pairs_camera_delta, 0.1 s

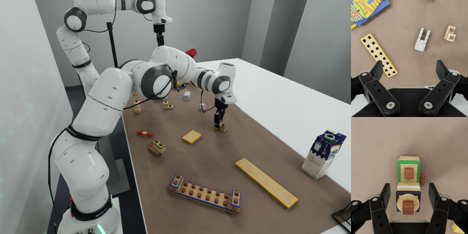R 249 38 1086, 0 85 53, -47 47 -75, 62. L -101 -460 1293, 3 84 54, 22 53 -82, 88. Camera 647, 0 -85 -53

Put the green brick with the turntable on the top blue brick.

R: position x=-1 y=+0 z=-1 rotation rx=-0.1 ry=-0.3 rz=+0.1 grip=-4 | L: position x=+0 y=+0 z=+0
